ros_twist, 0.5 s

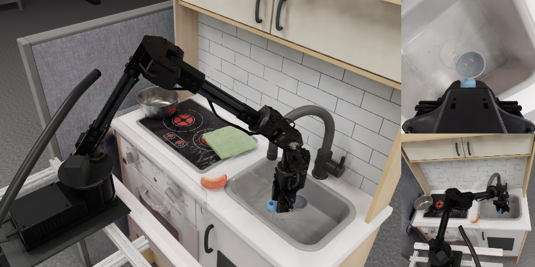R 288 -257 85, 0 0 -100, -53 -85 0, 20. Camera -184 -579 658, 51 63 -59, 78 -63 0

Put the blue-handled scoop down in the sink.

twist: {linear: {x: 0.029, y: 0.008, z: -0.063}, angular: {x: 0.03, y: 0.01, z: -0.06}}
gripper: {position: 0.000}
